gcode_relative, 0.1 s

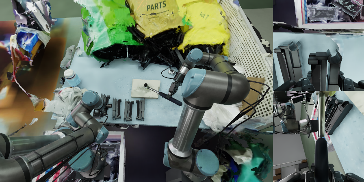R 388 -159 148, -76 51 -40, 27 -31 -91, 29. L 338 269 70, 28 0 -96, 0 100 0, 52. Camera -123 28 1038, 53 2 -85, 3 -100 0

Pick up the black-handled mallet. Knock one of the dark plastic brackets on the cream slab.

T1 G91 G1 X0.0 Y0.0 Z0.0 A0.0 B0.0 C0.0 S0.4
T2 G91 G1 X0.6 Y-0.8 Z-12.7 A-0.1 B-0.2 C-0.1 S12.5
